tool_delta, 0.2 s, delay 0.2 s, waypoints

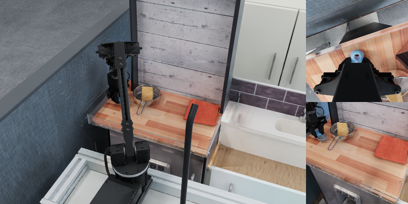R -126 750 967, -1 100 0, 67 1 74, 21. Camera 767, 0 62 78, 100 1 0

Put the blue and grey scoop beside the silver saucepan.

R500501499499501500519
